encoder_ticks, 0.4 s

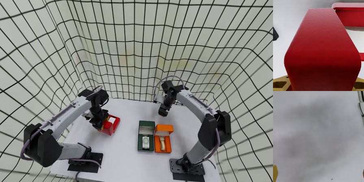R joints 22 98 82 -63 0 -46, 333 -179 132, 19 8 -98, 91 -38 15, 93. L joints -20 77 66 -85 11 -93, 166 217 147, -15 -14 -98, 95 -28 -11, 40. Camera -110 7 793, 66 3 -75, 6 -100 2
2295,3160,2982,1336,2052,1519,93,1821,2919,2795,1082,2173,985,40

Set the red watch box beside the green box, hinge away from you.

2295,3160,2982,1336,2052,1519,94,1780,2949,2839,1053,2151,1177,34
